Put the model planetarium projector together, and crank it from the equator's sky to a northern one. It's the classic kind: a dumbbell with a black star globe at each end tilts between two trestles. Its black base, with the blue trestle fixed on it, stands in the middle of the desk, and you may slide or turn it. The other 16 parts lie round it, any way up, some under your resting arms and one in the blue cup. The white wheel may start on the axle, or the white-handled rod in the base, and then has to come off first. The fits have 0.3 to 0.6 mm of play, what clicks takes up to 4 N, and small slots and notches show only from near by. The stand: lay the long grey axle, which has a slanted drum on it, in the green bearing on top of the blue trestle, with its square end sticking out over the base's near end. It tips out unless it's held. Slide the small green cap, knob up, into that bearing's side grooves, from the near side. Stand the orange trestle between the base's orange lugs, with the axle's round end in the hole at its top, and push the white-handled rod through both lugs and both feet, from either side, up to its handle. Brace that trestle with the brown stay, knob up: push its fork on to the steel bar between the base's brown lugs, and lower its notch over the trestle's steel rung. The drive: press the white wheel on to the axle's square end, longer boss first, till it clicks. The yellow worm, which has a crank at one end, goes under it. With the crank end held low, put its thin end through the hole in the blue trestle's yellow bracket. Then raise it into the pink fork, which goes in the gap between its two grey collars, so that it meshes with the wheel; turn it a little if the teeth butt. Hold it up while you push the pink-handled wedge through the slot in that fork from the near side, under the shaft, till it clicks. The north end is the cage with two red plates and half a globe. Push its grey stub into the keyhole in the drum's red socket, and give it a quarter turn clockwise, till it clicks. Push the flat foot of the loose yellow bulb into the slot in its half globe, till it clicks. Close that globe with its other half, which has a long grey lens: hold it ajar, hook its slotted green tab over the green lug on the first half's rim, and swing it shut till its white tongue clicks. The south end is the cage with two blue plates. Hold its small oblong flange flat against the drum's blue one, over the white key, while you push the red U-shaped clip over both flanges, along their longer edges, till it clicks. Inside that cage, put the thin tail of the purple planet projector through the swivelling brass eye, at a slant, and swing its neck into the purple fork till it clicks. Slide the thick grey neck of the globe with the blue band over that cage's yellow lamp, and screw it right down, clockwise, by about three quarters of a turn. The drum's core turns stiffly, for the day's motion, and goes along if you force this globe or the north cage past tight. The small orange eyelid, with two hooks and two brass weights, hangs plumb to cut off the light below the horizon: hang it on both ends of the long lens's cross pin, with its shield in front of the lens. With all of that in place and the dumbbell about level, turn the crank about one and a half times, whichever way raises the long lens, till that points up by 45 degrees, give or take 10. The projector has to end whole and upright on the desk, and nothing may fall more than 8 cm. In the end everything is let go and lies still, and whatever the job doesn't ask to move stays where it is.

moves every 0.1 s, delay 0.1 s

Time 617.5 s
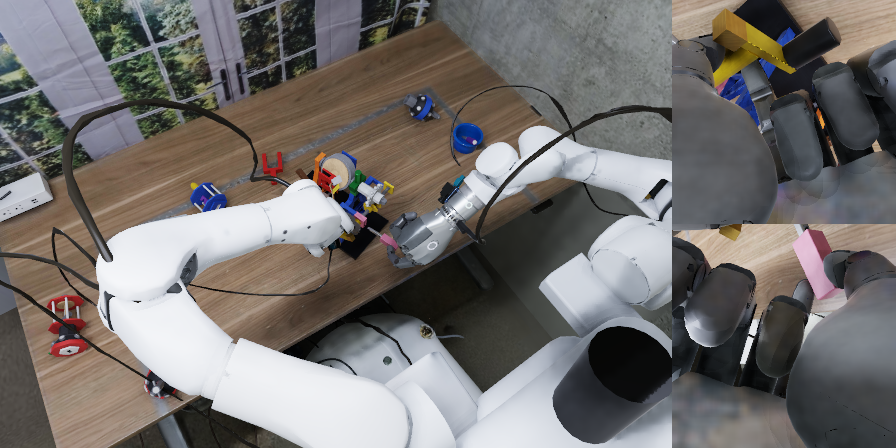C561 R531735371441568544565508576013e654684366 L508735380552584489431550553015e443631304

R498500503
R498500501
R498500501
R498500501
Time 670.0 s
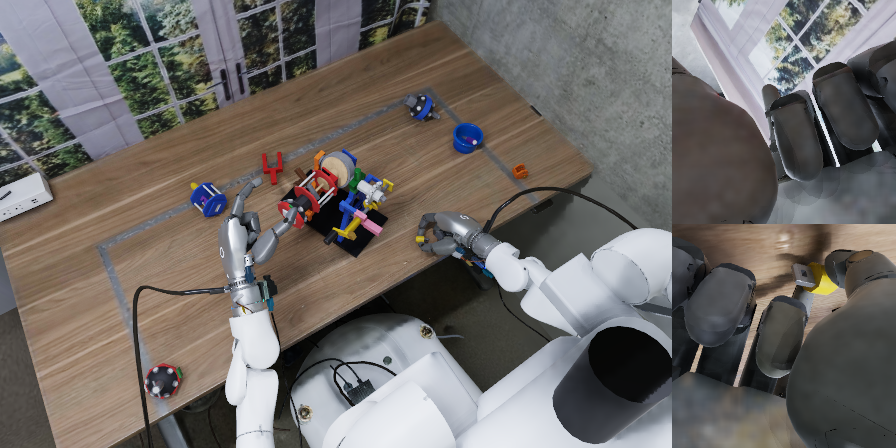C561 R552769392449586506486499401014e645708288 L472699377566500575426484565072e476712234

R500462509498499504490 L507489512507506508490
R498461511497498506490 L505490511506504507492
R499462513497497505490 L506491509506504507500
R496461515497496506490 L506491509506504506492
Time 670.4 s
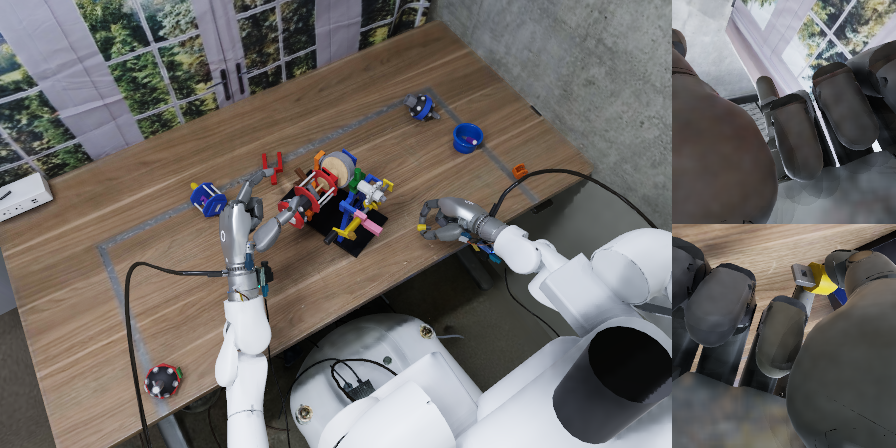C561 R551755394444583498490491401014e646708291 L475694381571501570434468568058e473714244

R494460516496495507490 L505490510505504506492
R493461516495495507490 L506491509505505506500
R492461517496495506490 L506490509506505507492
R491461516496493506490 L505491509506504507492
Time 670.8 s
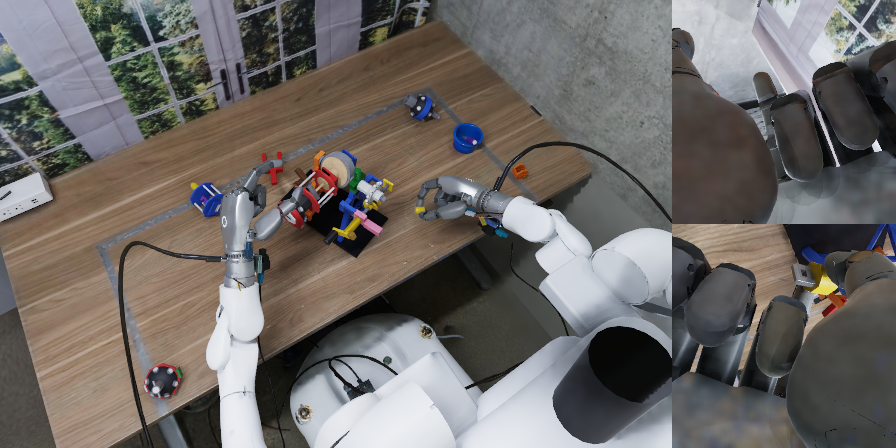C561 R548743398437577488498483402014e646711298 L477691383575502566441458569047e471714251

R490462515495493506490 L505490509505504506500
R490462516495493505490e488515539 L505490509505504506500
R488463515495492504490 L506490509506504507500
R488463515496492504490 L506491510506504506500
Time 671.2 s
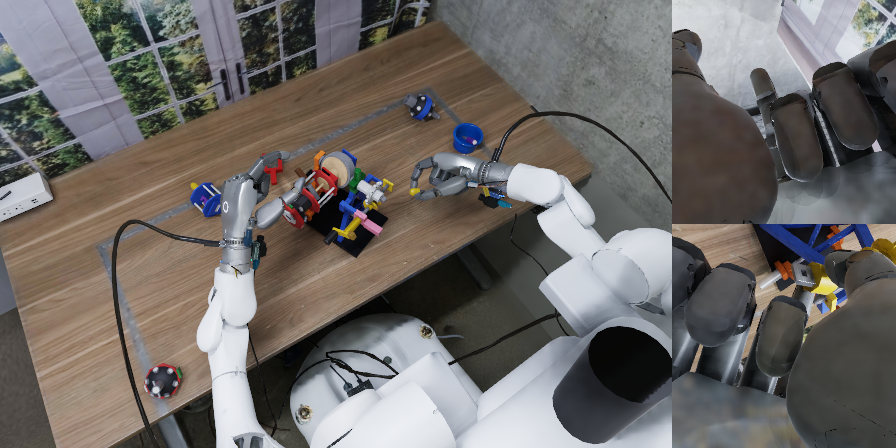C561 R543728402434569471513472405014e642716315 L480687387579504561450447568041e468714261

R487463514496491504490 L505491509505504505500
R485464513495490503490 L504491508504504505500
R485464513495491502490 L504492507504504506500
R483465512495491501490 L504494506504503505500
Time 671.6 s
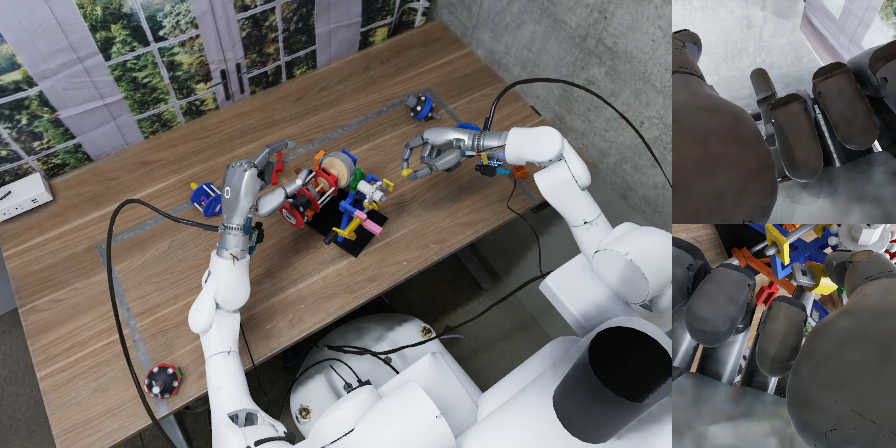C561 R538716406436564458525466409014e639718333 L482684389581506558457440567041e466713268

R480466509495489500490 L503495505503502503500
R480466508496489500490e496477558 L502495504502501502500
R478467508496490499490e498470557 L501497503
R478470507495490497490
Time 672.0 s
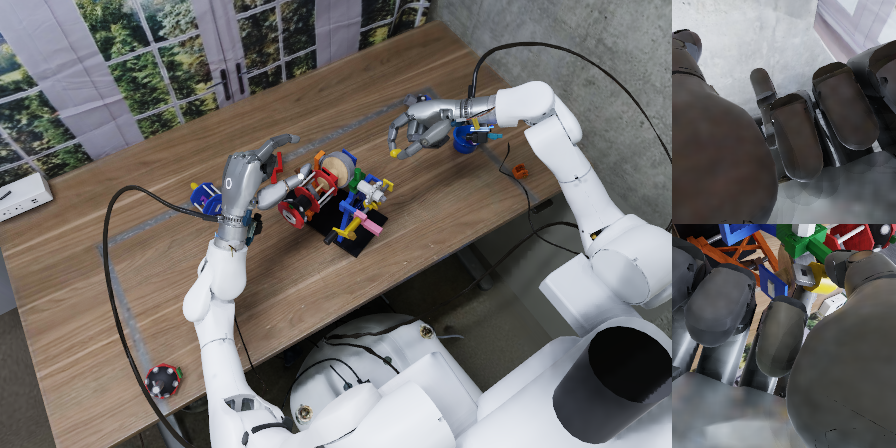C561 R529702409444560443539458418014e634710357 L483682391582508556461435566041e465711273

R476471504495490497490
R474471504496491497490
R473472502495491496490e486458547
R473473501495491495490e486453544
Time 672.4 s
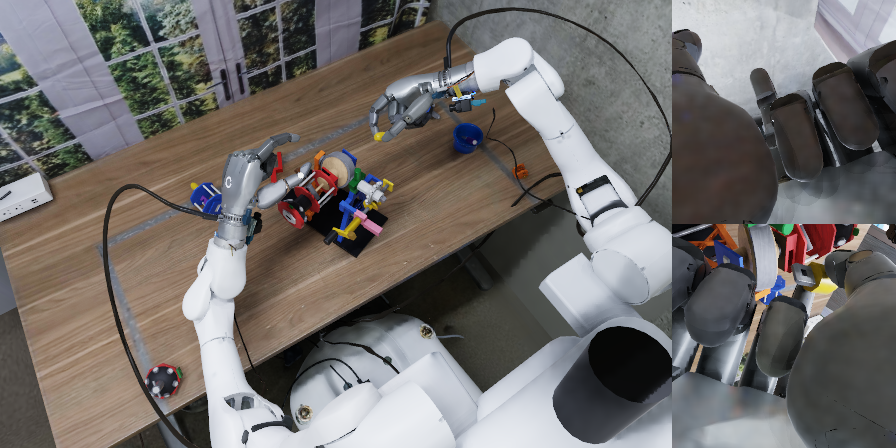C561 R521692410454557432547451427014e628700374 L483682391582508556461435566041e465711274

R472476502496492494490
R469478499495493494490
R469478498495494494490
R468480497495495495490e472462525 Le495496500
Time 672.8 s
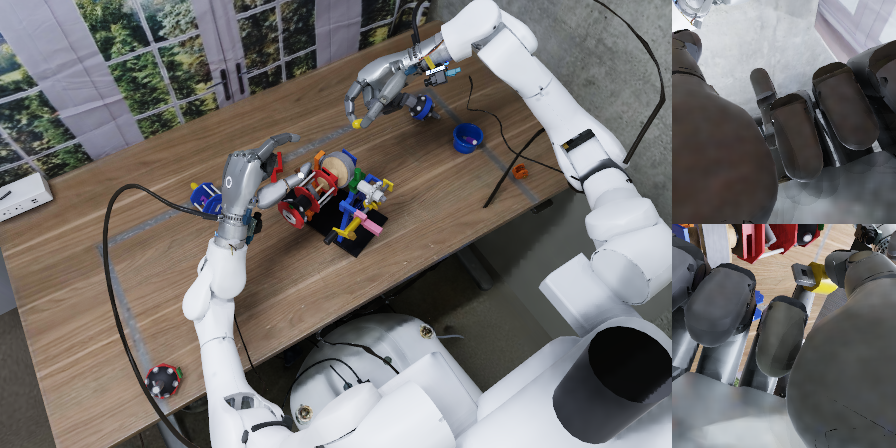C561 R509683411466555423550441436014e619684389 L483682391583508556461435566041e465711274

R467482495495496495490e473462521 Le494496500
R469485496495496494490
R481491496497497497490
R484494497497499498490
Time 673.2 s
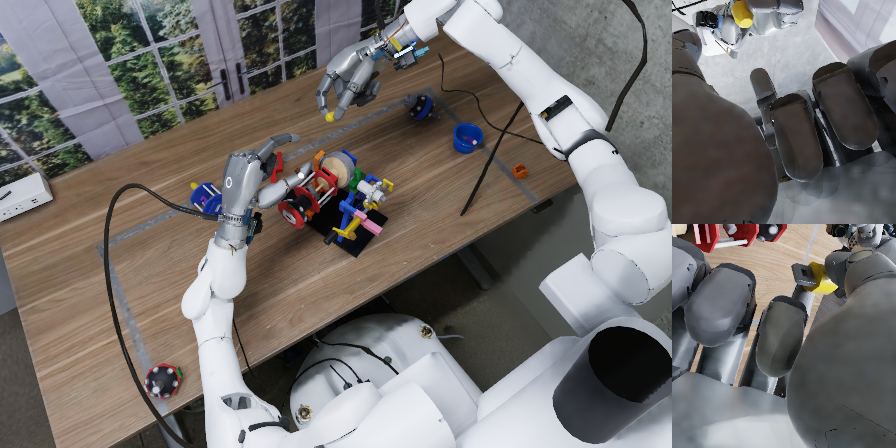C561 R496676409475550417550434444014e606671397 L484682391583507556461435566041e464710274

R482495497497500498490e488480506
R481494495497499498490e489477507
R486496498498499498490
R488497498498499498490
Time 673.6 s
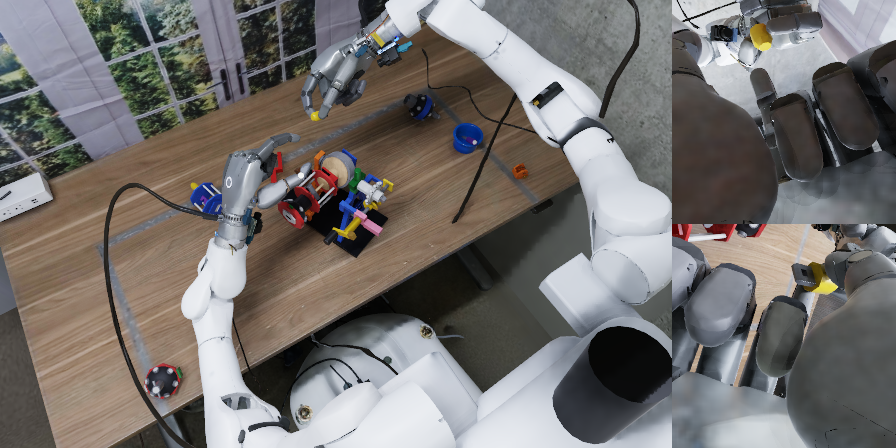C561 R490675408477547415548430448014e602666399 L484682391583508556461435566041e464710274

R490498496
R493499498e499490502
R493500498499501500490e501489502
R494500498 Le495496500
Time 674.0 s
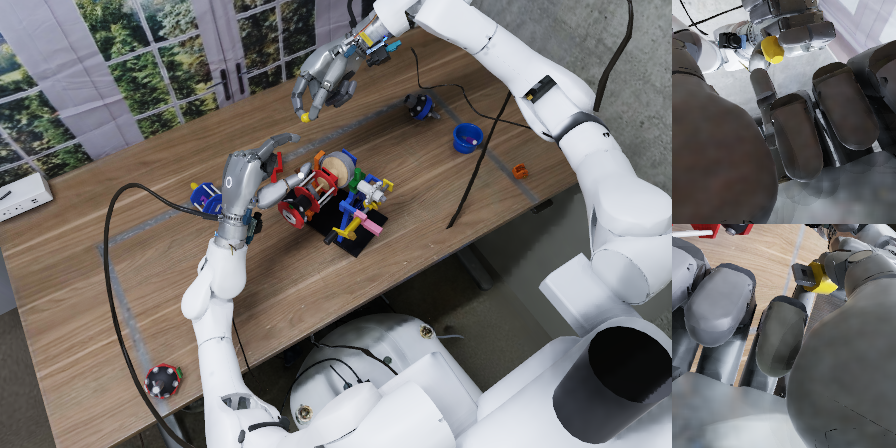C561 R486674406478546414548428449014e598663400 L484682391583508556461435566041e463710274

R494501497499500499490 Le495496500
R494500497
R497499498
hold
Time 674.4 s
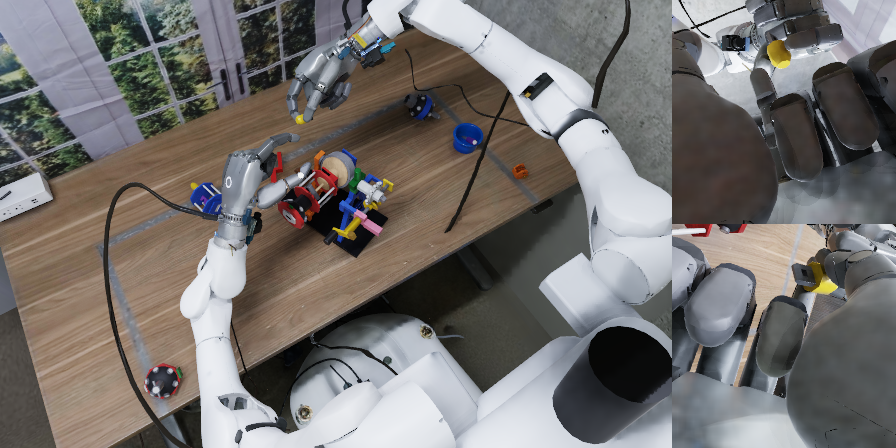C561 R484674405478545413547427450014e597661400 L483682391583508556461435566041e462709274

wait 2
L494493505499501503500
L488486510499502505500
L485480517498502508500
L488480521497503510500
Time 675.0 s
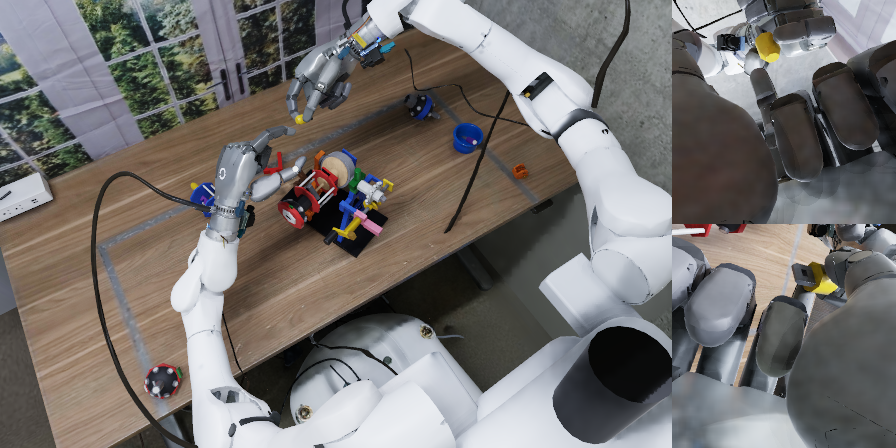C561 R484674405478545413547427450014e597661400 L481679394583512554466435568041e459706276

L495484520498502509500
L501490516499502507500
L503497510498501504500
L505499507
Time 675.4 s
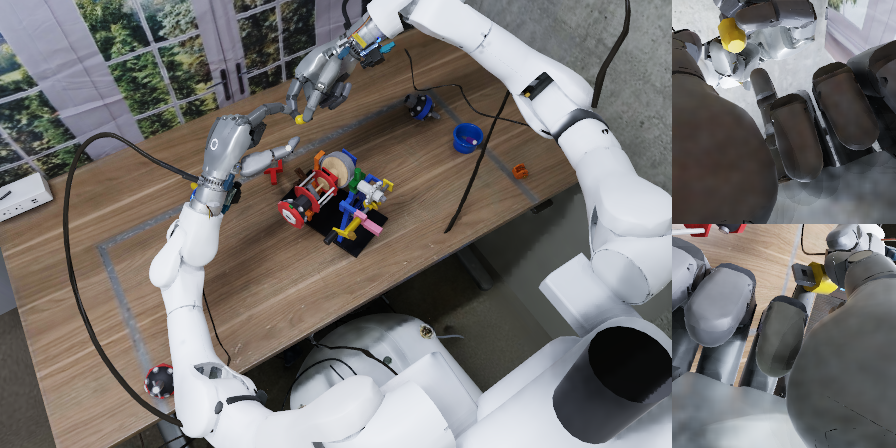C561 R484674405478545413547427450014e597661400 L479674401583524551475434571041e454699284

L506500506
L507501506
L506500505
L505500505
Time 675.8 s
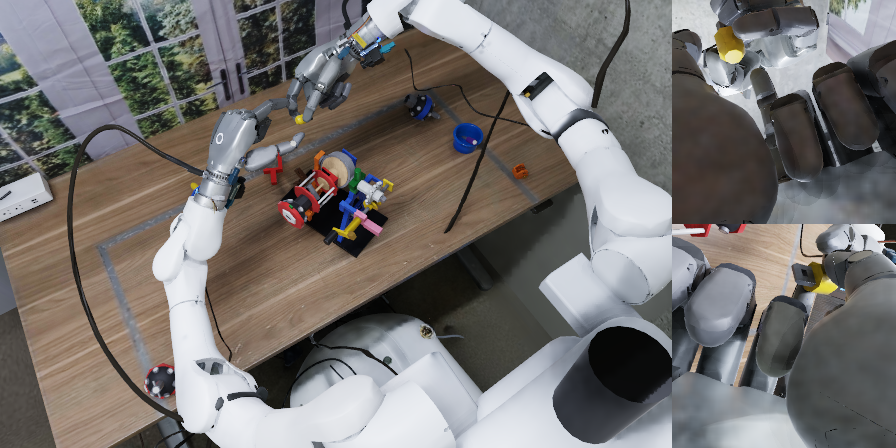C561 R484674405478545414547427450014e597661400 L482674403582524551476434571041e454699285

L506501504
L505501503
L503500502501500500460
L501500501500500500460
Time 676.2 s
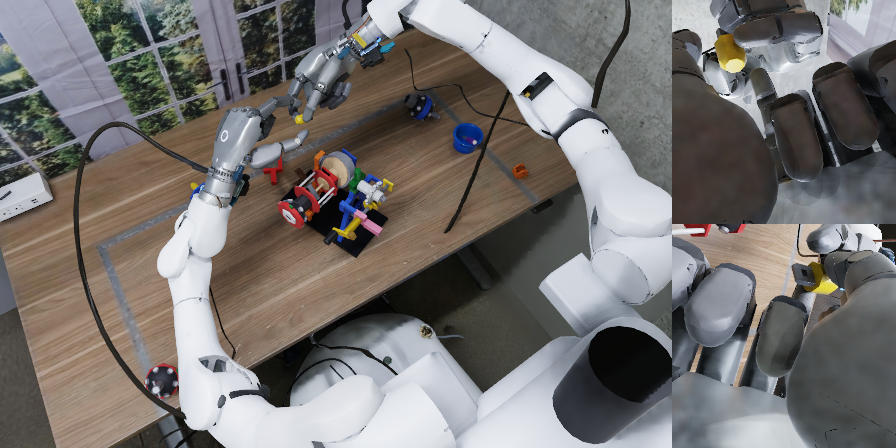C561 R484674405478545414547427450014e597661400 L484674405582524551476433571015e455699286

L500500500500500500488
L500500500500500500488
L500500500500500500488
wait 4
R500500500500500500521
R500500500500500500521
R500500500500500500515
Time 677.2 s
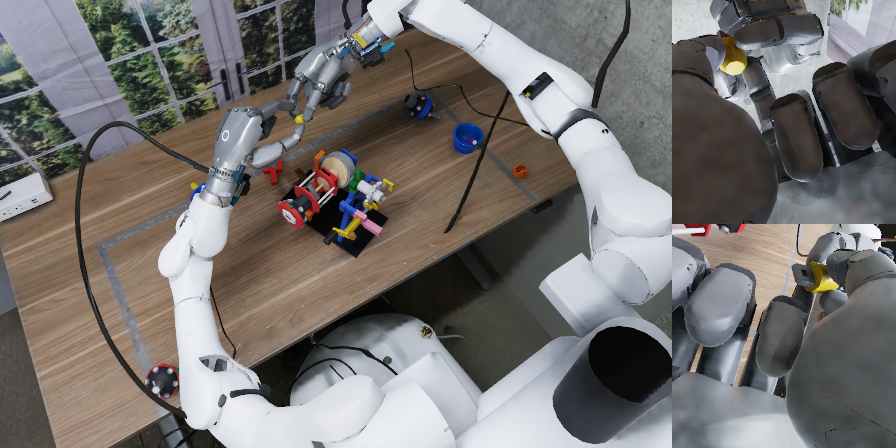C561 R484674405478545414547427450022e597661400 L484674405582524551476434571015e455700286

hold
hold
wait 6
R507497511
R514493522
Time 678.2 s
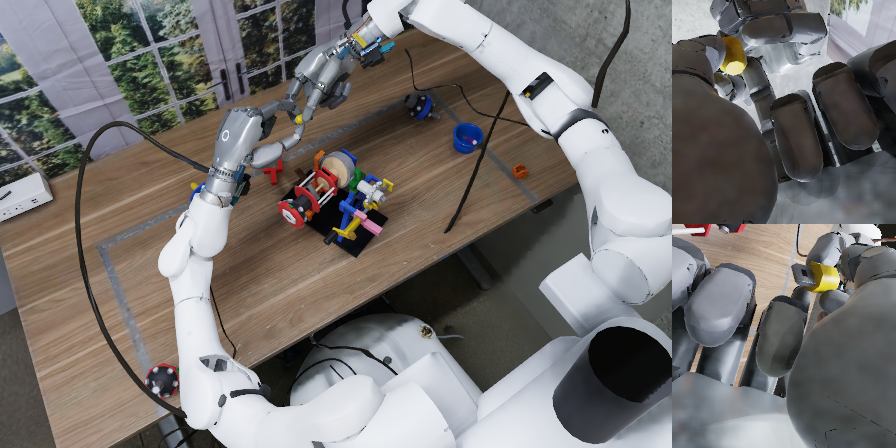C561 R485673406478545413548427451031e598661400 L484674405582524551476434571015e455700286

R519494516
R521497501
R513499495e517494501 L492505492499499497490
R504501498e510491501 L484511484498498494490
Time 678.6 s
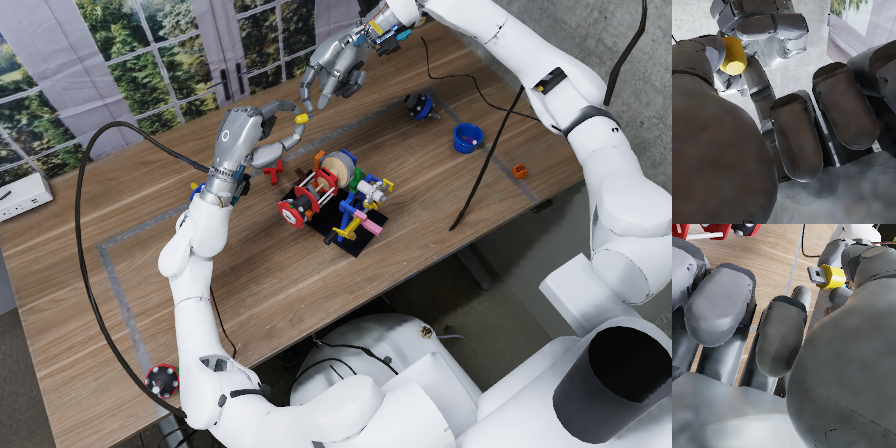C561 R492671409477545413547427450031e602659401 L483674404583523551474434571015e455700284

R500502499 L479519479497497492490
R500502499 L480523477496497491490
L480525477496496491490
L488516486497497495490
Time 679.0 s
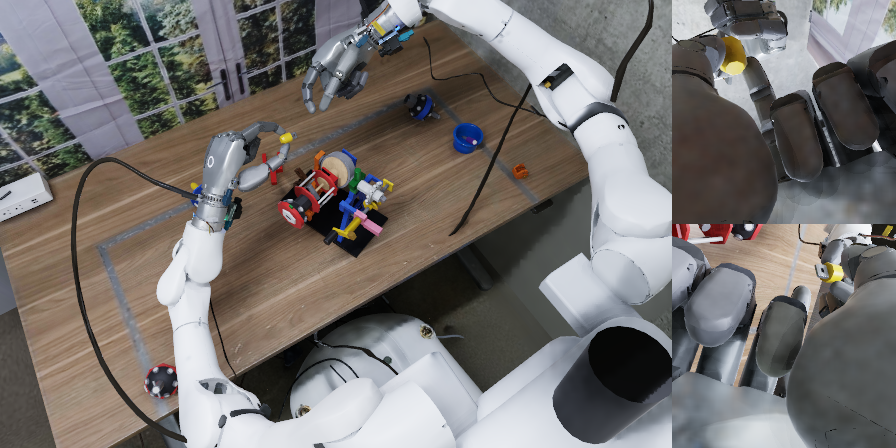C561 R492671409478545414547427450031e604657401 L475681397583516554465440572015e456703277

Re504492501 L490516486497497494490
Re504491501 L486519482497496492490
L483529478495495491490
L490519486497497494490
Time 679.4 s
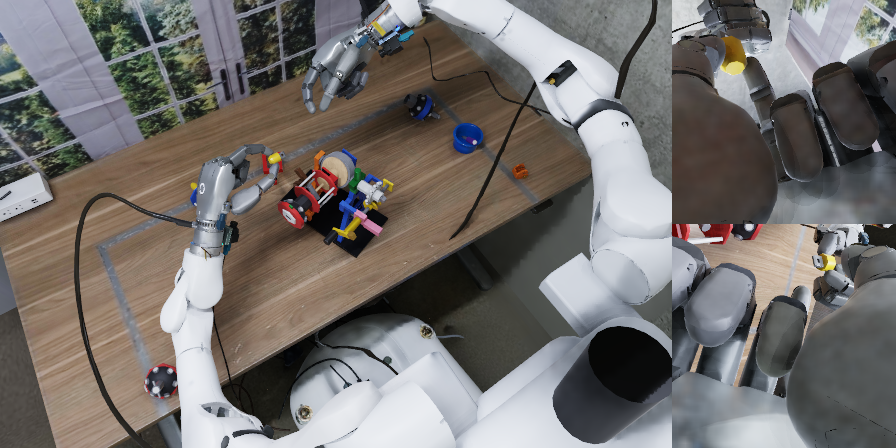C561 R492671409478545414547427450031e605655401 L469688390581511558455448572015e457705269

L493519487497497494490
L490523483496496491490
L488531479494495490490
Re503493500 L494521487496496494490
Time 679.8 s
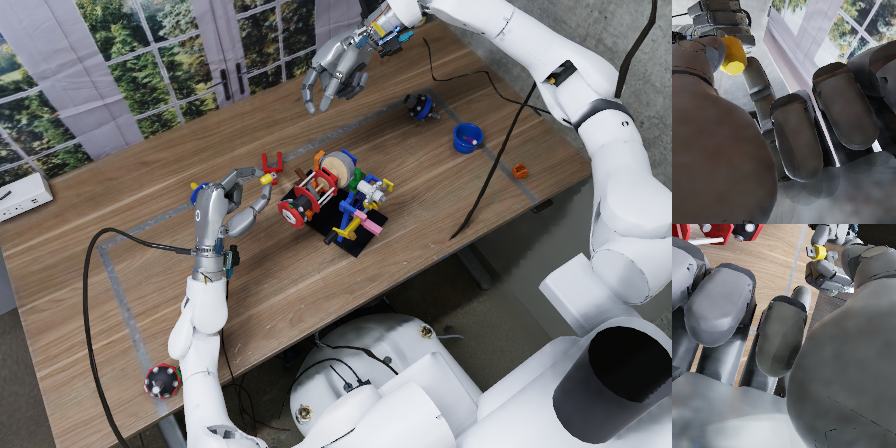C561 R492672409478545414547427450031e606654401 L465697384579505561446457572015e460708261

Re503492500 L496521488496496494490
L495525485495495492490
L495534482493494491490
L499535482493493491490
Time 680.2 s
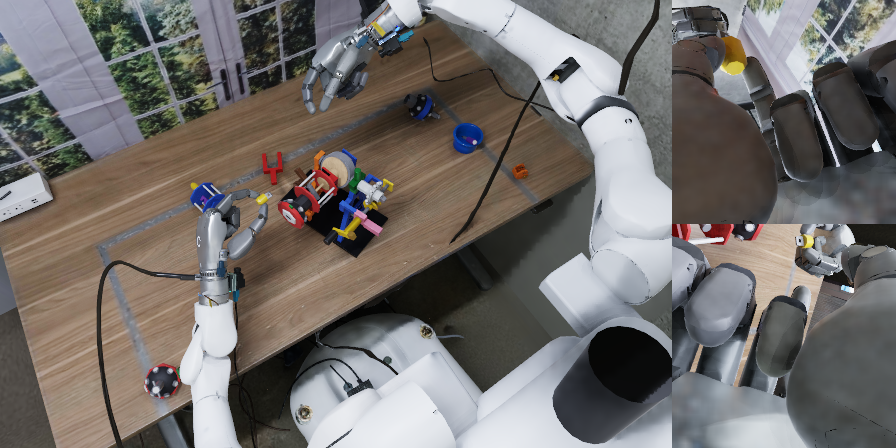C561 R492672409478545414547427450031e606653401 L462706379575502566438467571015e463709253

L501533483494493491490
L504530485495495492490
L503521490496497495490
L505516495497497496490
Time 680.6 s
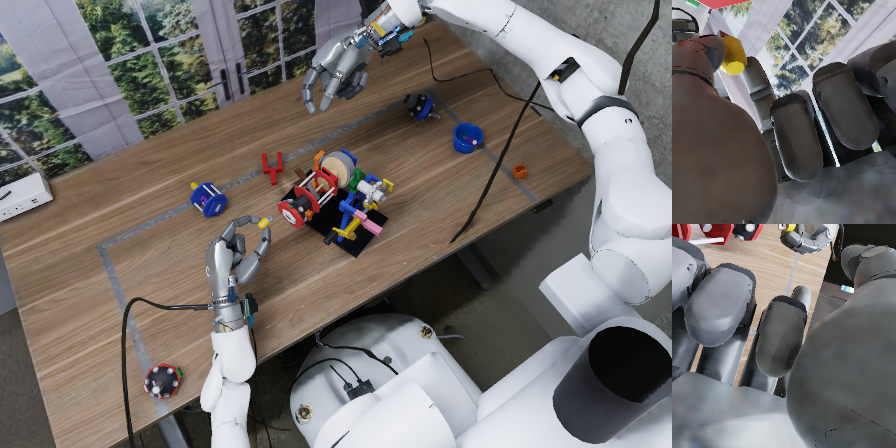C561 R492672409478545414547427450031e607652401 L463720373569499573429481568015e469712245

Re502494500 L506514498497496496490e514507492
Re502493500 L508514498497497497490e514507492
L506510498498498497490
L502505499
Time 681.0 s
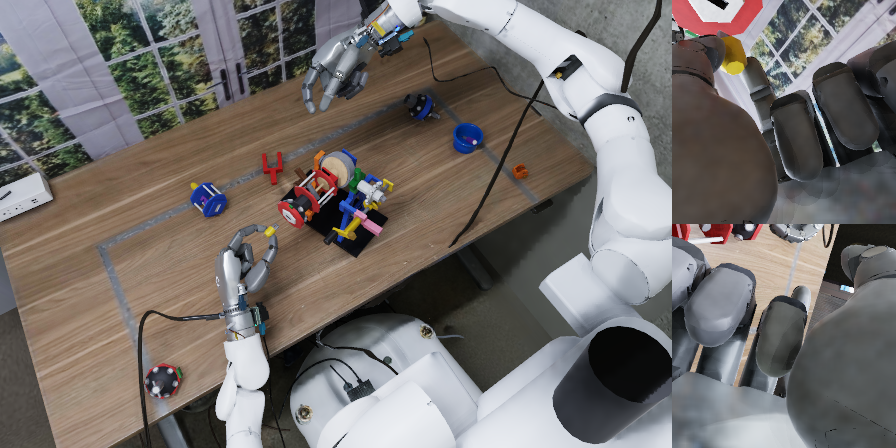C561 R492671409478545414547427450031e607651401 L465724372566499575426486565015e473713242

L503502502
L504501504
L505501506
L505500506
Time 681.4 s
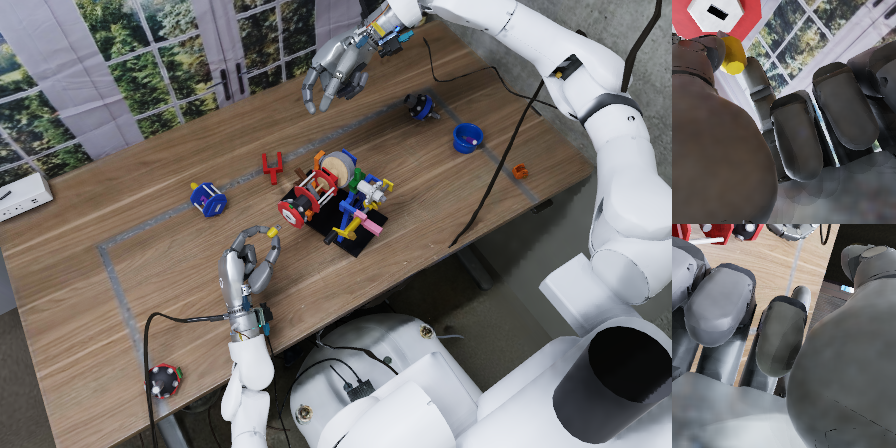C561 R492672409478545414547427450031e607651401 L466725373565499576425488565015e474714242

L506499506
L504499504
L502499502
hold
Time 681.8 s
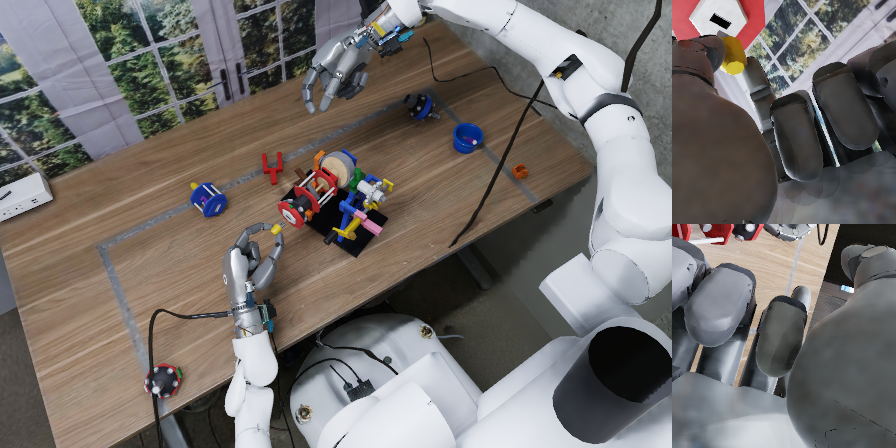C561 R492672409478545414547427450031e607651401 L468725374565499576425488565015e475715243

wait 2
L502500503
L503500505501501500490
L504500505
L503500504
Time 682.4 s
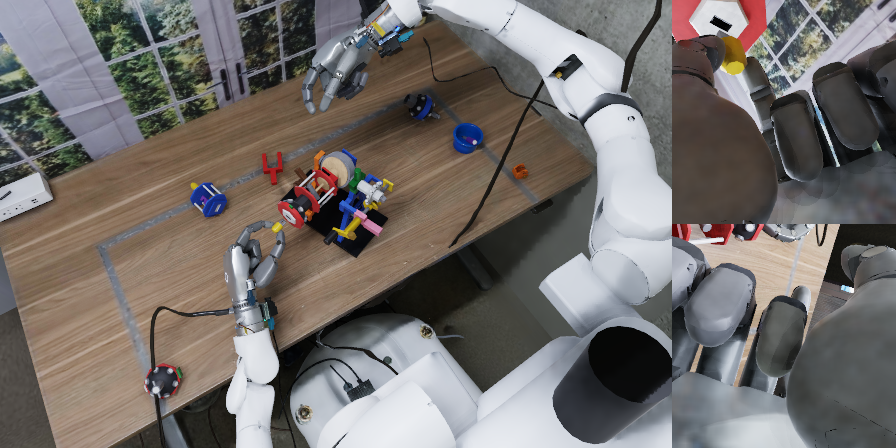C561 R492672409478545414547427450031e607651401 L468725375566498575425487565015e475715244

L503500503
L503500503
L502500502
hold
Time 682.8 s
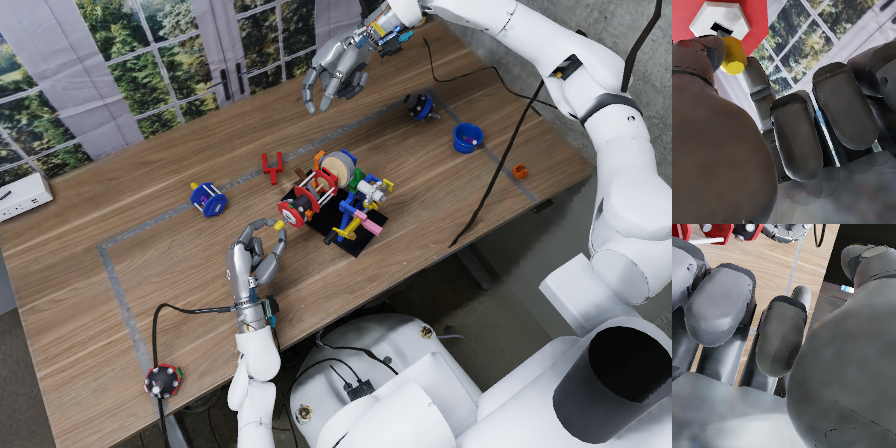C561 R492672409478545414547427450031e607651401 L469725377566498575425487565015e475716245

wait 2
L501500500
hold
L501500501
L501500501
L502500501
L502500501
L502500501
L501500502
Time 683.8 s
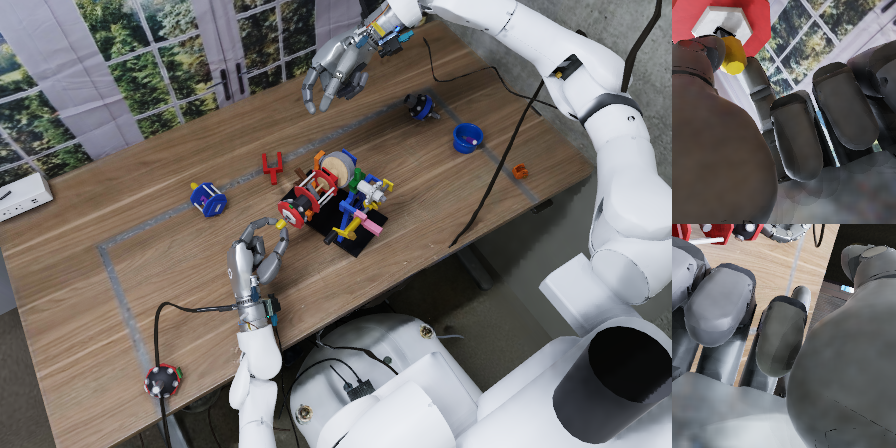C561 R492672409478545414547427450031e607651401 L470725377566498575425487565015e476716246

L501500502
L501500502
L502500502
L503500503
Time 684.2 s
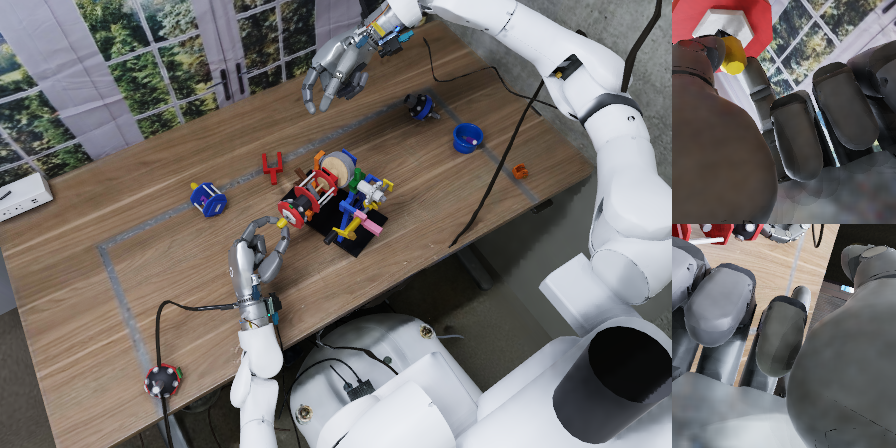C561 R492672409478545414547427450031e607651401 L471725378566498575425487565015e476716246

L504500504
L503500504
L503500503
L502500502
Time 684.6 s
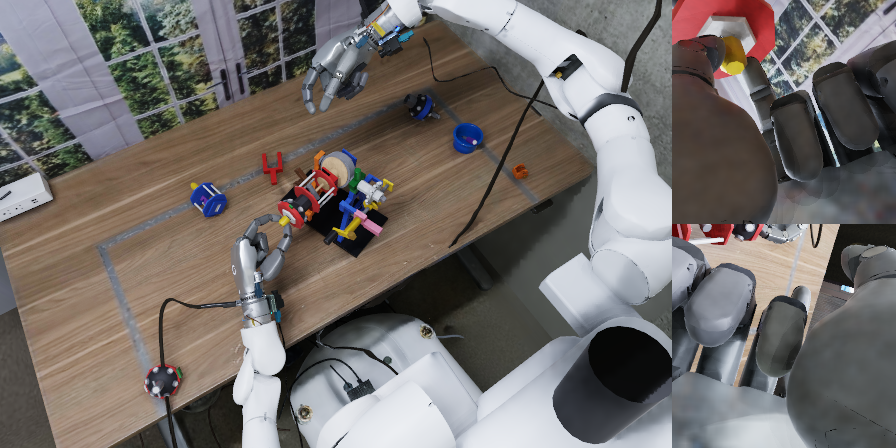C561 R492672409478545414547427450031e607651401 L472725379566498575425487565015e476717247

L502500502
L502500502
L502500502
L500500500
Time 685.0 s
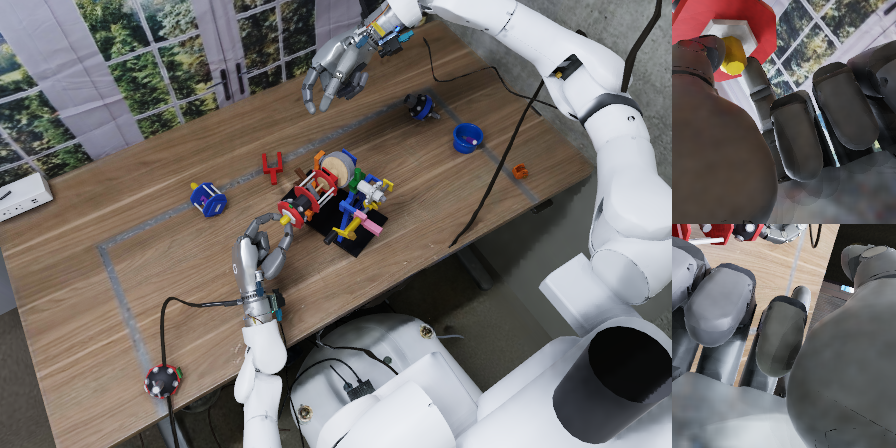C561 R492672409478545414547427450031e607651401 L472725380566498575425487565015e477717247

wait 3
L501500501
hold
L501500501
L502500502
L502500502499501500490
L503500503
L503500502
L503501501
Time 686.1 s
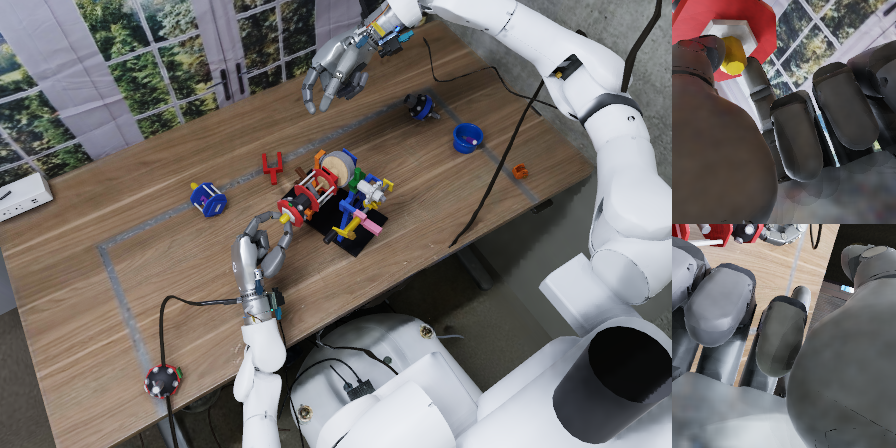C561 R492672409478545414547427450031e607651401 L472725381566498575425487565015e476717247

L503501501
L503501501
L503501500
L503501500
L503501500
L503501500
L502500500500501500521
L500500500500500500521
L500500500500500500515
hold
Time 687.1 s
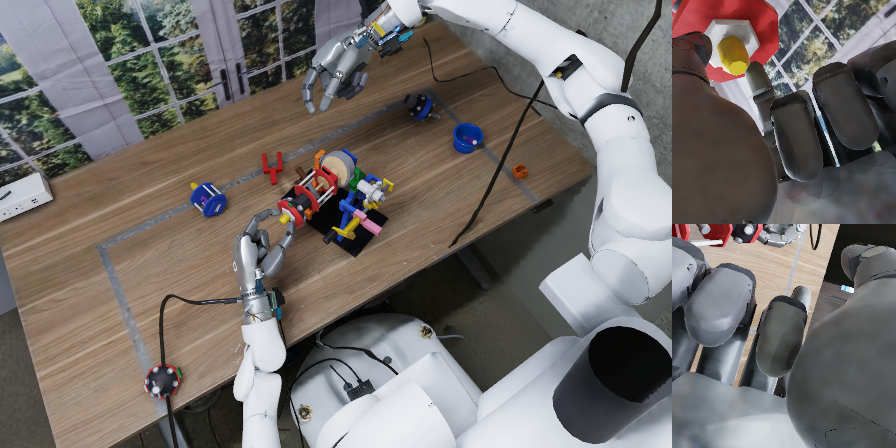C561 R492672409478545414547427450031e607651401 L472725381566498575426487566030e476717247

hold
hold
L497494497
L494489493
L489485485499500502500
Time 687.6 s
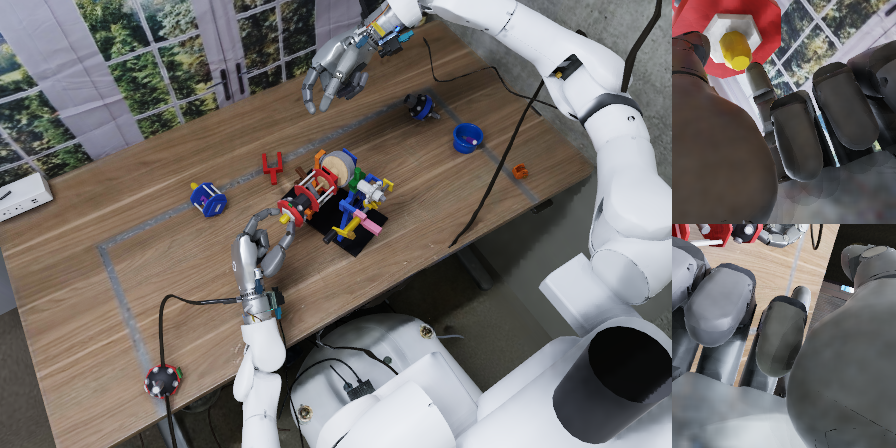C561 R492672409478545414547427450031e607651401 L472723380566498575426488566031e475716246

L486483479498500503500
L483493473495499507500
L484504469493500511500
L485509471493500510500
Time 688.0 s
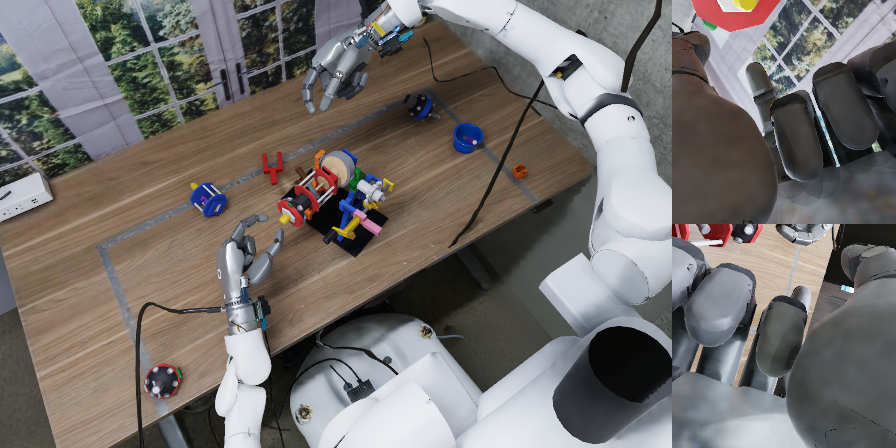C561 R492672409478545414547427450031e607651401 L466719372566506575426485566031e471709236

L484509472493499510500
L484511470492499511500
L485511473492500510500
L485511472492500510500
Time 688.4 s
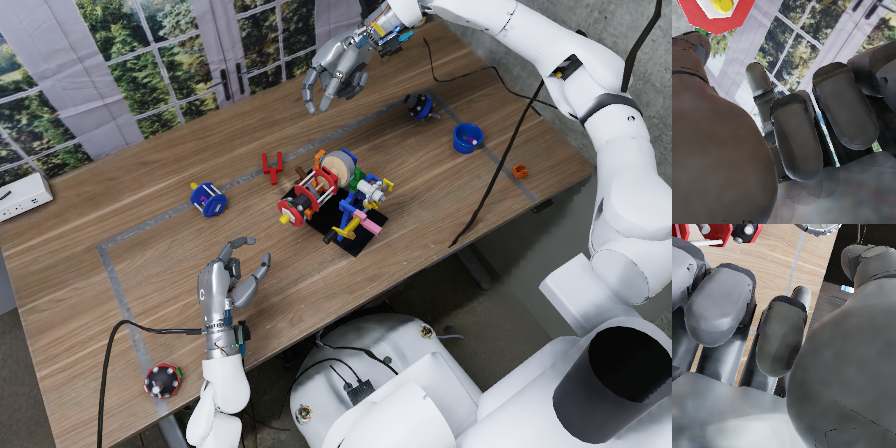C561 R492672409478545414547427450031e607651401 L460723361564523574429481567031e466699227

L484512470492500512500e495475479
L485511473493500511500e498478482
L485510472493499510500
L483511469492499511500
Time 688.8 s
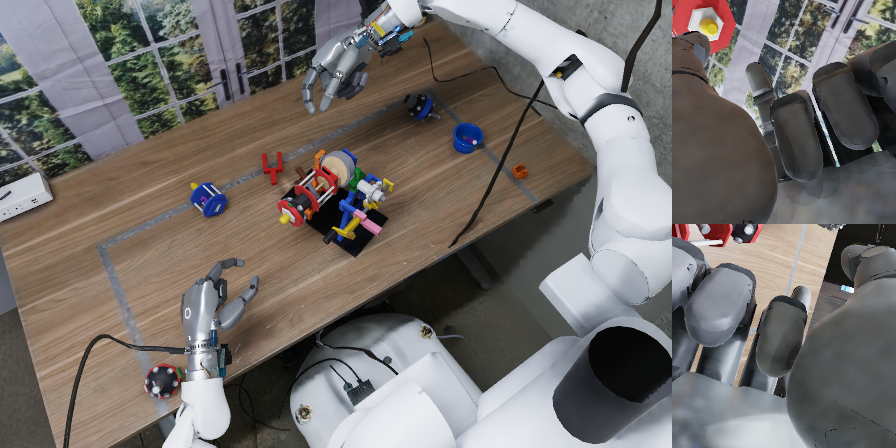C561 R492672409478545414547427450031e607651401 L454728350559540570432478570031e463690220

L485511473492500510500
L484511473492500510500
L483512470492499511500
L484511472493499510500e508488484
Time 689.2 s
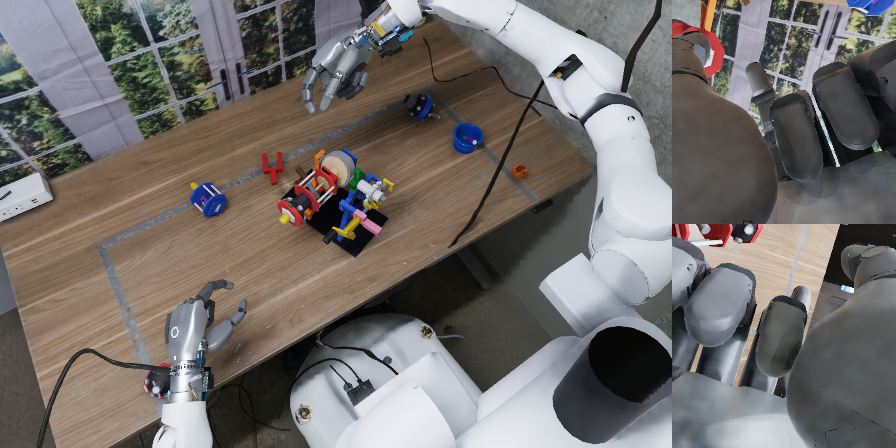C561 R492672409478545414547427450031e607651401 L449732339552555565435475572031e462680215

L484511472492499510500e511491484
L481510470492499511500
L482508473493499510500
L482509472493499510505
